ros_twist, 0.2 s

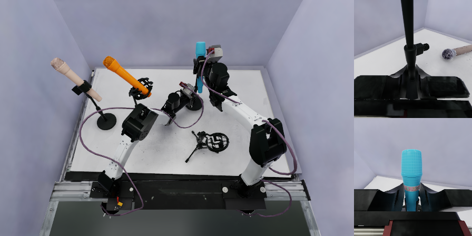R 518 -95 338, 96 26 8, 26 -96 -11, 37. L 515 -102 81, 69 -72 2, -72 -69 2, 16. Camera -156 9 966, 50 0 -87, 0 -100 0

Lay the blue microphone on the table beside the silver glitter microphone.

right_twist: {linear: {x: 0.018, y: -0.004, z: 0.008}, angular: {x: 0.06, y: 0.05, z: 0.13}}
right_gripper: {position: 0.000}
left_twist: {linear: {x: 0.002, y: 0.000, z: 0.001}, angular: {x: -0.01, y: 0.01, z: 0.00}}
left_gripper: {position: 0.000}
